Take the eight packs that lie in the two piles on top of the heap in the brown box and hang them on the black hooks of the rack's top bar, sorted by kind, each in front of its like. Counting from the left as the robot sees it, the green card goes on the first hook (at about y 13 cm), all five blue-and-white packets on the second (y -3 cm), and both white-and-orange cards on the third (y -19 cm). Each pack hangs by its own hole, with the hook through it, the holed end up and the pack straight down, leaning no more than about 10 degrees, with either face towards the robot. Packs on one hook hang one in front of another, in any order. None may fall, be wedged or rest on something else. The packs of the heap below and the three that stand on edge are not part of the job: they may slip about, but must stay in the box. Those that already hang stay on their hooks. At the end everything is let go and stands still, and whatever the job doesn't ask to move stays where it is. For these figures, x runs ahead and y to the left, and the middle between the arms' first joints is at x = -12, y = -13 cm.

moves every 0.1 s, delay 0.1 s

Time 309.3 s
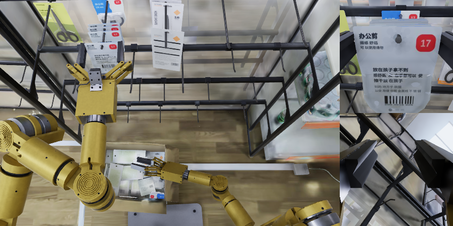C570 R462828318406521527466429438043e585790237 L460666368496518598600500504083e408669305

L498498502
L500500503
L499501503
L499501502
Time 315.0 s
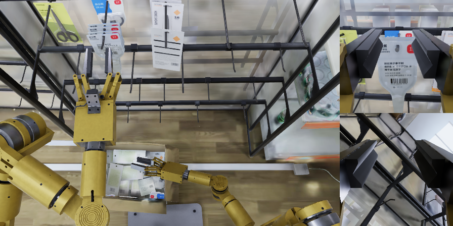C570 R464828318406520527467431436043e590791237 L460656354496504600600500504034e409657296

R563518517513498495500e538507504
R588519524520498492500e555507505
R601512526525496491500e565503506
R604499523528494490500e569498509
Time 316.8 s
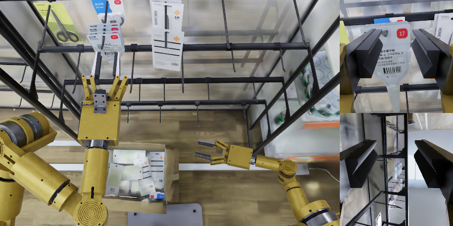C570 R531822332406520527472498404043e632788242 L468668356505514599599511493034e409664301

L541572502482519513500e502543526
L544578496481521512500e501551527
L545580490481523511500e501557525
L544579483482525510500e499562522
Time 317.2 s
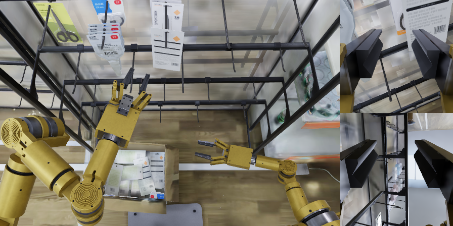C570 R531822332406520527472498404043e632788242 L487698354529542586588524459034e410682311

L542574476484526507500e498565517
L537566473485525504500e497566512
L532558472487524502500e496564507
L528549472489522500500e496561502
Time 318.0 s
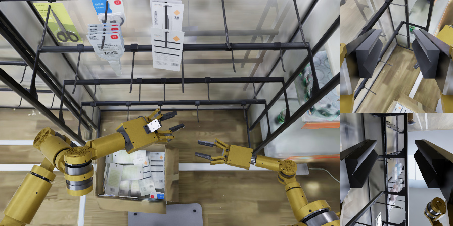C570 R531822332406520527472498404043e632788242 L511737334567563540543511410034e407726315

L504510493498504498500e498518496
L501505497e500507498
hold
hold
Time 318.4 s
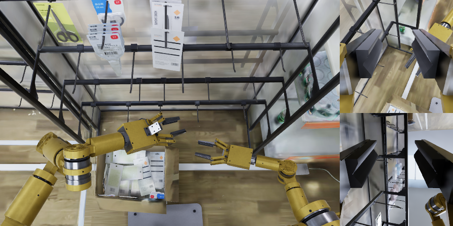C570 R531822332406520527472498404043e632788242 L512740332569563536540508409034e406733314

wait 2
L500503502e500503499
L499513507499500501500e500512496
L498528513498500502500e500523492
L495544518497499504500e500535486
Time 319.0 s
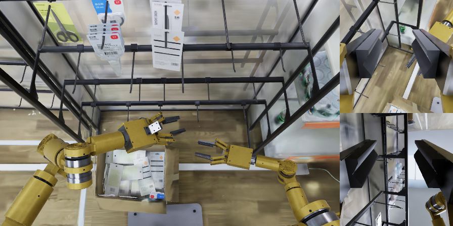C570 R531822332406520527472498404043e632788242 L511744335569563536539509408034e406738312

L490562520496499506500e500545479
L486579518496499508500e498552472
L479596513495499510500e496556464
L471612504494500513500e495558456
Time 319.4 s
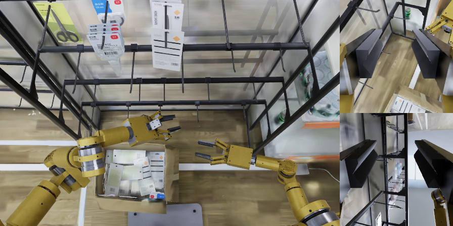C570 R531822332406520527472498404043e632788242 L506774344561571535539512408034e405757301

L462623492493501516500e494556448
L454631476492503518500e493552442
L447633459491506520500e491547437
L441631443490508521500e491540433
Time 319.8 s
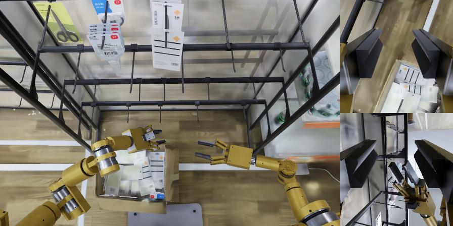C570 R531822332406520527472498404043e632788242 L487824338541587526529515406034e402777279

L438621430489510520500e490533432
L437608420489511519500e489525434
L439592417489512517500e490518439
L445575418489512515500e492511446
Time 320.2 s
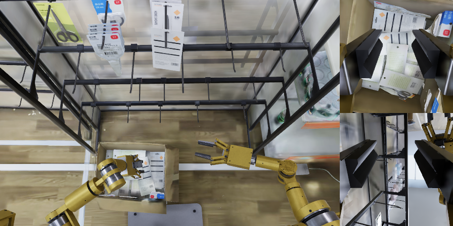C570 R531822332406520527472498404043e632788242 L460868310518598510509508401034e397788255

L453556428490510512500e493506456
L465539444492508509500e495503467
L479522466495505505500e497501481
L493508485498502502500e498500492
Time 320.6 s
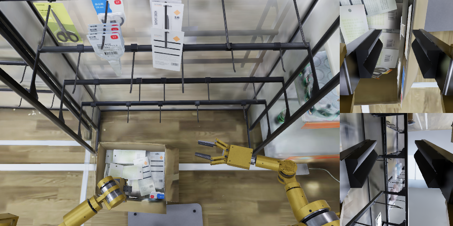C570 R531822332406520527472498404043e632788242 L445885289506600498496499400034e395791241

L499502496
hold
hold
hold
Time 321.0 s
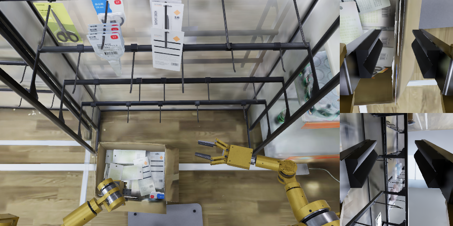C570 R531822332406520527472498404043e632788242 L445885288505600498496498400034e394791239

L499506499
L500512499501501500500
L500514498
L499510498e489501508
L499510498501501501500e487501511
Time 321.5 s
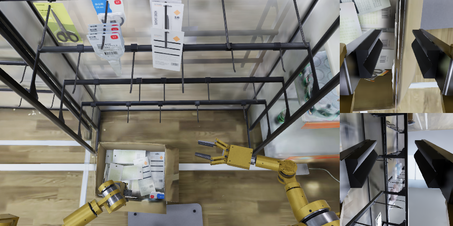C570 R531822332406520527472498404043e632788242 L446890286505600498496498400034e393791240

L496514501
L498515499
L499510500
L500510500500501500486
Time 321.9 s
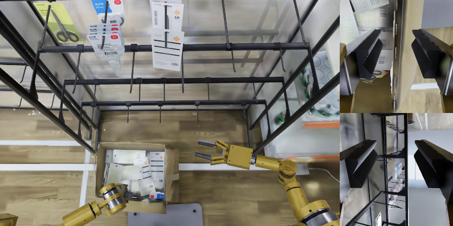C570 R531822332406520527472498404043e632788242 L445895286504600500494500400034e390791242

L500513500500501500486e494500508
L499508500500500500491e492500509
L497502502501500500480
L499500501500500500480
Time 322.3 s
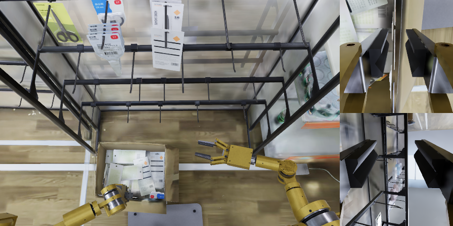C570 R531822332406520527472498404043e632788242 L445899286505600500494500400010e389791244

L500500500500500500491
hold
hold
hold
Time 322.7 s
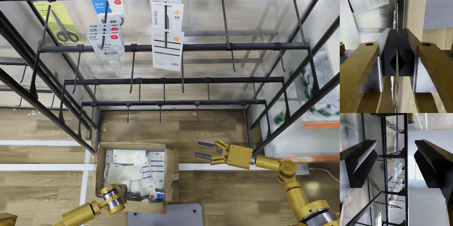C570 R531822332406520527472498404043e632788242 L445898287505600500493501400002e389791244

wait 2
L500494501
L500488501
L500474503
L500462504
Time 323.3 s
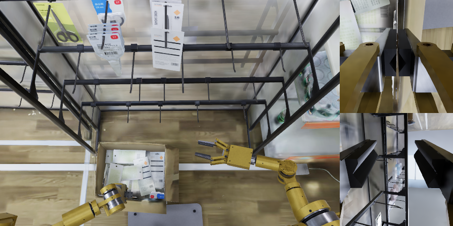C570 R531822332406520527472498404043e632788242 L445893287504600500494500400002e388791245

L502457505e496500509
L501457504e497499512
L500457507
L502457506
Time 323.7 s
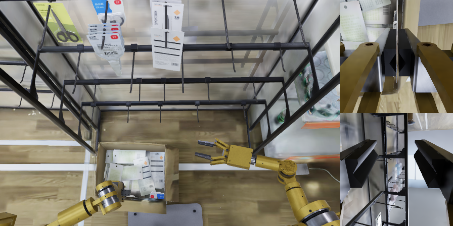C570 R531822332406520527472498404043e632788242 L443875288504600500493500400002e388791247

L503474504
L503492503
hold
hold
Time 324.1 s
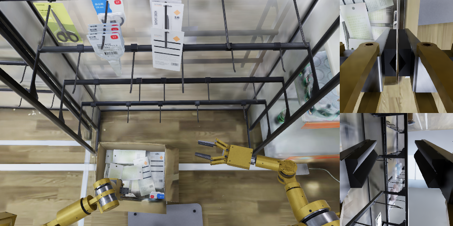C570 R531822332406520527472498404043e632788242 L444869289504600500494501400002e389791248

hold
R500501501e499500500
R498505505503501499500e495502501
R495510511506501498500e489504502
R491515514508502497500e481506504
R487518518510502497500e475507504
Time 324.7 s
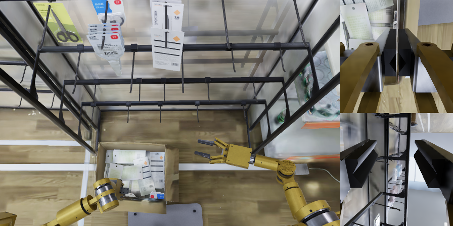C570 R530826336407521530471507405043e628790243 L444869289504600500494501400002e389791248

R482521517511502497500e470508506
R476523517512501496500e466507507
R469523513513500496500e463506509
R463521510513499496500e460505509
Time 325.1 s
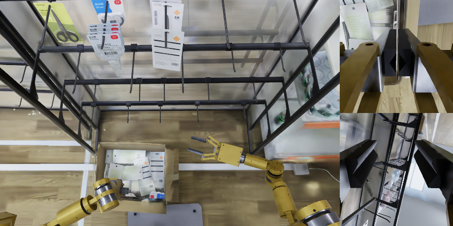C570 R520838342409522535472530409043e613792247 L444869289504600500494501400002e389791248

R457521505513498496500e458503510
R451517502513497496500e458501511
R447513496513495496500e459499511
R445508492513494497500e460497511
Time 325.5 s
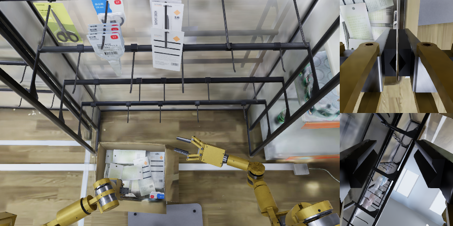C570 R503846343409523535479548415043e600793250 L444869289504600500494501400002e389791248

R445505489511494498500e463495511
R447501486510493498500e466494510
R452498485510493499500e471494508
R460496487508495500500e476494507
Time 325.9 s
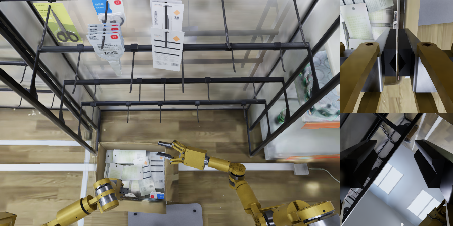C570 R482848338407521529490563423043e587791254 L444869289504600500494501400002e389791248

R470496490505496500500e482495504
R482496494503497500500e489497502
R492497498e496499501
R497499499
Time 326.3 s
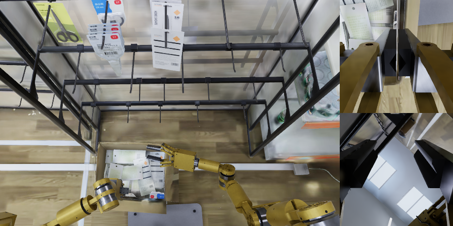C570 R474847334406520526494567426043e581790256 L444869289504600500494501400002e389791248

hold
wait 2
L501478505
L500456509
L504448517
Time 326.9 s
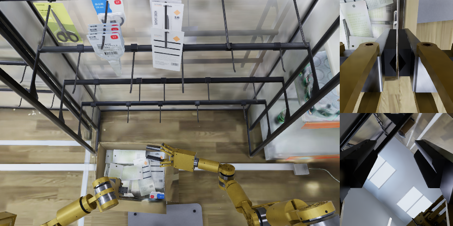C570 R474847334406521526494567426043e581789257 L443858291503600499494500400002e391790253

L504449521502500497499
L501458534503499493499e497493534
L499468544504498491499e484493535
L493482538504498494499
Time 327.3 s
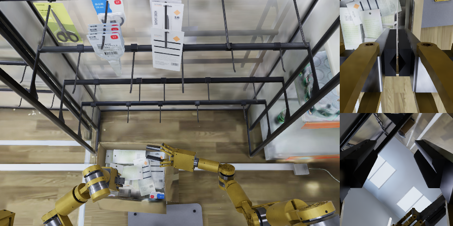C570 R474847334406521526494567426043e581789257 L444843302512599502495502400002e393788261

L496493524503499496499
L498498516503499497499
L498499514503499497499
L498498514502500497499
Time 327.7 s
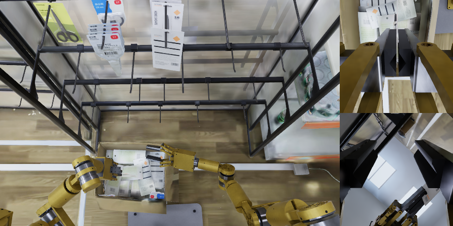C570 R474847334406521526494567426043e581789257 L444841311518598507496508400002e388787266

L497498515502500497499
L498498515503499497499
L498499510
L500501510503500498499
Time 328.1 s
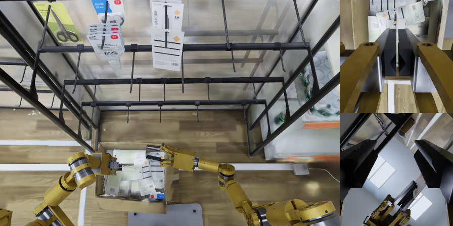C570 R474847334406521526494567426043e581789257 L443840315521597509497510401002e385787266

L503503513506501498499
L502503513507501498499
L502504511506501498499
L501504511506501498499
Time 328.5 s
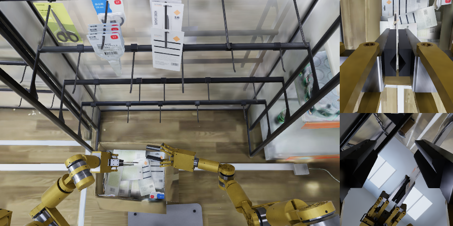C570 R474847334406521526494567426043e581789257 L445841322526595518497520402002e382788264

L504505510507501498499
L505507509508501498499
L506508507509502499499
L504508505508501499499
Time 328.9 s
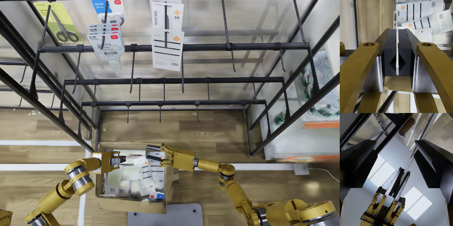C570 R474847334406521526494567426043e581789257 L449843327530590531496534406002e377789257

L505508505507501499499
L505508507508502499499e495503478
L506508508509502499499e494503476
L504509504507501499499
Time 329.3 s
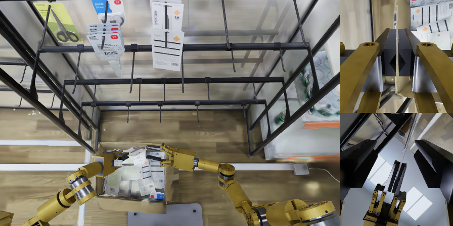C570 R474847334406521526494567426043e581789257 L452844331533584542495546411002e374791250

L505509504507502499499
L505509507508501499499
L505510507509501499499
L504509505507502499499
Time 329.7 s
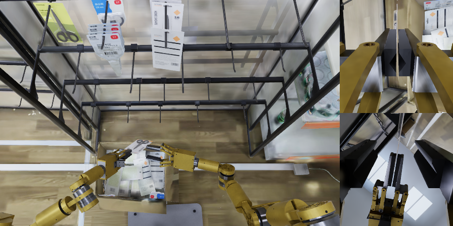C570 R474847334406521526494567426043e581789257 L455846335536578551495556418002e372791244

L506507501506502500499
L511502502508501499499
L514502499508501499499
L509503498505501500499
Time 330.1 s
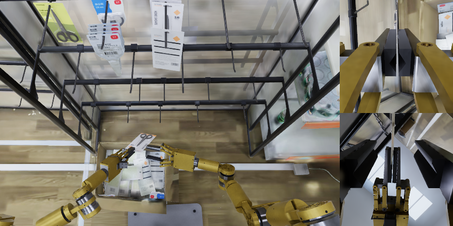C570 R474847334406521526494567426043e581789257 L458847337538571559494566425002e371791238

L514495490
L519487484501500500499
L524482480
L523482480
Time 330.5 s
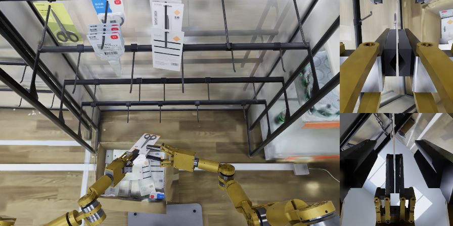C570 R474847334406521526494567426043e581789257 L465843332538570561493567426002e376791233

L524481480
L524480480
L515488488
L506496496
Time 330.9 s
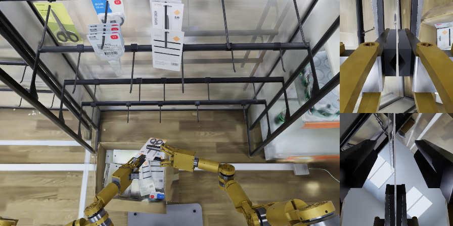C570 R474847334406521526494567426043e581789257 L473836324539570560494567426002e382791230

hold
hold
R500500500500500500460
R501500500500500500460
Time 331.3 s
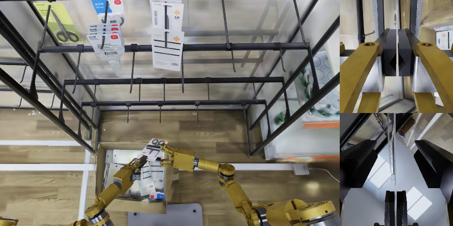C570 R474847334406521526494567426032e581789257 L473836324539570560494567426002e383791230

R500500500500500500468
R500500500500500500488
R501500500500500500495
R500500500500500500495
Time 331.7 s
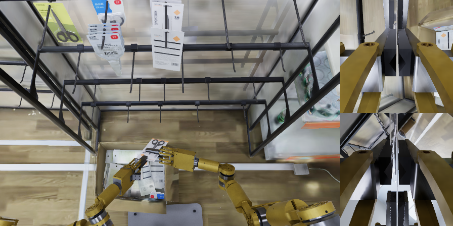C570 R474847335406520527494567426005e581789257 L473836324539570560494567426002e383791229

R500500500500500500495
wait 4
L500500500500500500534
L500500500500500500534
L498496496500500500540
L496492492500500500533
L496490490500500499521e493500498
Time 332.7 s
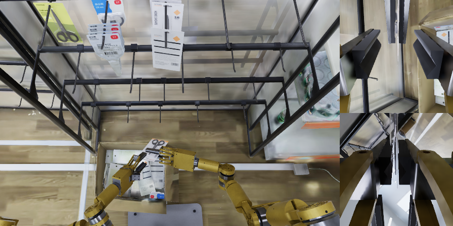C570 R474847335406520527494567426005e581789257 L472834323539570560494567426051e382791229

L496490490500500499509e493500499
L497494494
R500500500479505505495 L500498498491485486532
R500500500458509511495 L500500500482469473532
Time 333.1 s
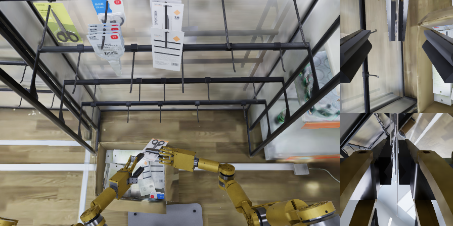C570 R474847335406520527486548413005e581789256 L471831321540569561516560421077e384790223

R500499500454510512495 L501501498480465469522
R500500500453511512495 L502501497480465468505e522492473
R499500500453510512495 L501503496479465468500e519491479
R500501500452510512495e505501502 L501501498480465469500
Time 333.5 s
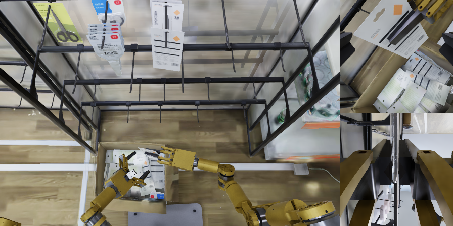C570 R473847334406520527468473409005e581789256 L471831321540569560575514435090e395786212

R500500501453510512495e506501501 L501501498480464469500
R500500499454510512495 L502502497480464468500e522488483
R495489491474506506495 L501492506488479483500e508502510
R491479480495501501495 L498481518498495500500
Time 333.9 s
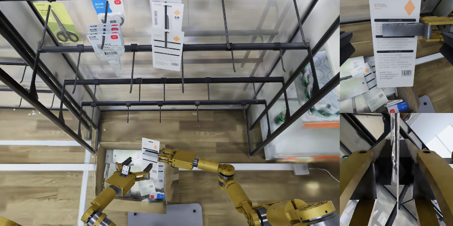C570 R473845335406521528466429439005e582790254 L470832320538571559592476471090e402783209

R488475474 L500471527502497502500
R489476475 L501471526502497502500e507510542
R493486484 L501481517e501507530
R498497493 L501491509
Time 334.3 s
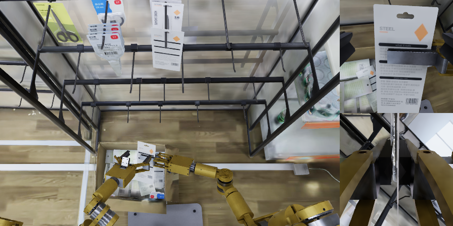C570 R469836326406520527467429438005e583790245 L470821330533571562594479473090e405786219

hold
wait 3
R496496498501494505495
R493493495501488510495
R494491500501487511495
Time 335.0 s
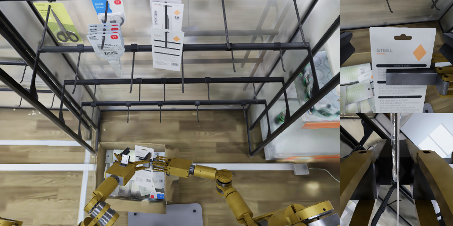C570 R466835322402513517479427435005e582789251 L470822330533571562594479473090e405786221

R493491501501488510495
R493490500500491508495
R493487498500494505495
R494488495500497502495
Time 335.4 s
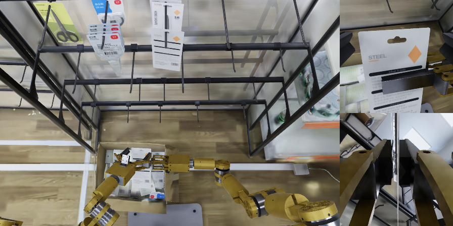C570 R464831320400501504497427432005e580787267 L470822330533571562594479473090e405786221

R495489492
R496493492500503497495
R497496494500506494495
R498498493500507493495
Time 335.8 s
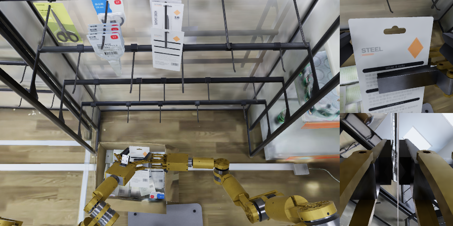C570 R462828320401505509490427433005e581788260 L469822330533571562594479473090e405786221

R498498494500507493495
R499498494500507493495
R500498494500507493495e513502471
R501499495500506493495e513502476
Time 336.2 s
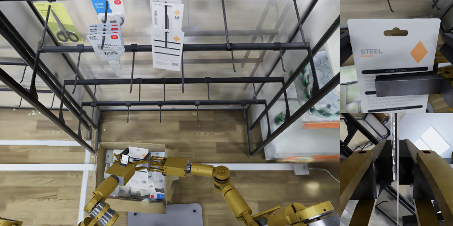C570 R462827319403516520475427436005e583790245 L469822330533571562594480473090e405786221

R501501496500506492495
R501500499500504495495
R500498497
hold
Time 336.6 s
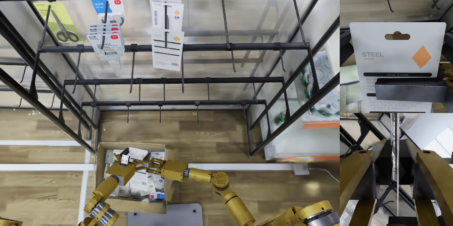C570 R462827319406523525466430437005e586790238 L469822330533571562594479473090e405786221

hold
L500500500500500500484
L500500500500500500484
L500500500500500500487
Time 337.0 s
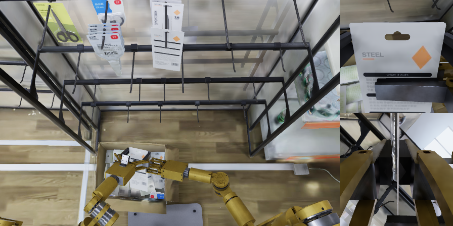C570 R462827319406523525466430437005e586790238 L469822330533571562594479473087e405786221

L500500500500500500488
L499500500500500500488
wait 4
R500500500500500500540
R500500500500500500540
R500500500500500500533
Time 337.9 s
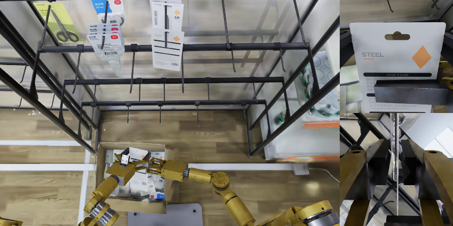C570 R462827319406523525466430437031e586790238 L469822330533571562594479473087e405786221

R500500500500500500513
hold
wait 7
L496499503
L492497507
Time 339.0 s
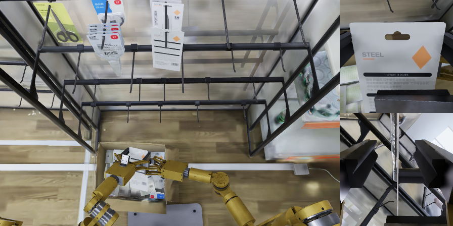C570 R462827319406523525466430437044e586790238 L469822330534571562594479473087e404787223

L489496510e483509524
L489496511e478510530
L487495514
L488495512
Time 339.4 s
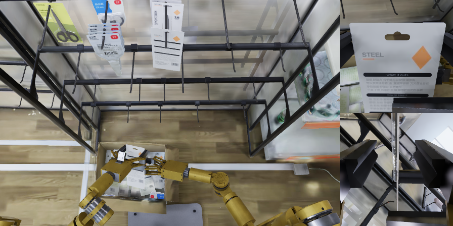C570 R462827319406523525466430437044e586790238 L465820334534571562594479473087e398789230

L489496510e482505524
L490496509e479505527
L479485519505500502490
L472474525509500501490
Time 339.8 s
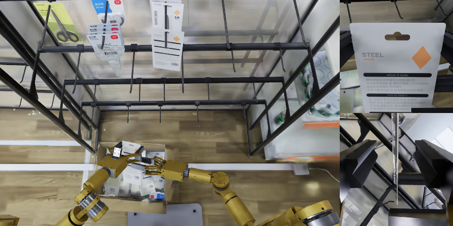C570 R462827319406523525466430437044e586790238 L460817339533570563594480473087e391791236

L477465519514499501490
L484461511517499501490e475501487
L491464503517500501490e474500481
L489464504518499502490
